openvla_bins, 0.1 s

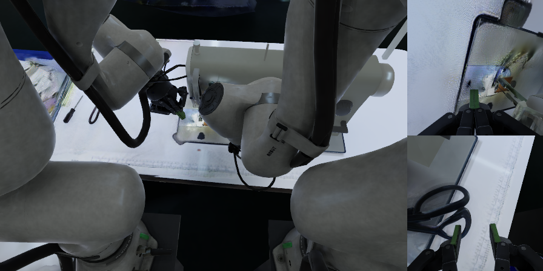R 217 69 756, 60 40 69, 29 70 -65, 45. L -67 -65 849, 47 51 72, 87 -39 -29, 0. Camera 723, -3 -51 -86

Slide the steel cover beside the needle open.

129 129 129 128 128 128 126 128 129 130 128 128 128 0
